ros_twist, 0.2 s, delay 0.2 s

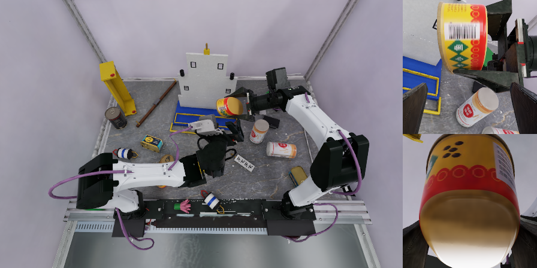R 333 -68 270, 13 87 -48, -90 -10 -43, 69. L 249 -49 292, 99 -16 2, -15 -85 50, 78. Camera -108 16 857, 49 3 -87, 1 -100 -3

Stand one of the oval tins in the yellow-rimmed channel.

right_twist: {linear: {x: -0.003, y: 0.005, z: 0.006}, angular: {x: 0.04, y: 0.01, z: 0.02}}
right_gripper: {position: 0.029}
left_twist: {linear: {x: 0.100, y: -0.007, z: -0.004}, angular: {x: 0.01, y: 0.03, z: -0.02}}
left_gripper: {position: 0.079}
